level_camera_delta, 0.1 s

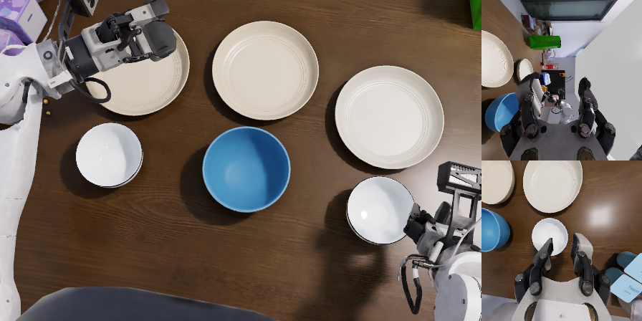R 288 891 146, 0 78 63, 97 15 -19, 35. L -107 742 394, 90 0 43, 0 -100 0, 67. Camera 1025, 0 97 25, 100 0 0

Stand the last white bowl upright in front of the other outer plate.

done
